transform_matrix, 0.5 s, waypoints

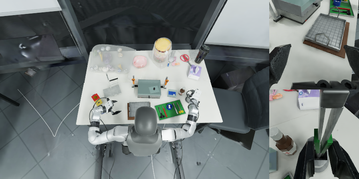R 370 -407 121, 82 -35 -45, -39 -92 -1, 18. L 234 201 115, 41 -81 -42, -89 -46 0, 84. Camera -173 44 1160, 47 3 -88, 5 -100 -1
right matrix: 0.416 -0.393 0.820 0.370 -0.183 -0.919 -0.348 -0.407 0.891 -0.006 -0.454 0.121; gripper: 0.018
left matrix: 0.192 -0.890 0.413 0.234 -0.371 -0.456 -0.809 0.201 0.908 0.002 -0.418 0.115; gripper: 0.084

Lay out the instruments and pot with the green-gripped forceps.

right matrix: 0.427 -0.387 0.817 0.369 -0.184 -0.922 -0.341 -0.406 0.885 -0.005 -0.465 0.101; gripper: 0.000
left matrix: 0.192 -0.890 0.413 0.234 -0.371 -0.455 -0.809 0.201 0.909 0.002 -0.418 0.115; gripper: 0.085
